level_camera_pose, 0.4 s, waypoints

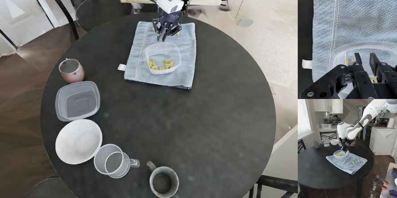R 58 568 609, -28 96 -3, 96 28 -1, 21. Camera 676, 0 89 45, 100 0 0
R515642402472596497596528499021

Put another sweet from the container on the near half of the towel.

R508645378462593495592538511021
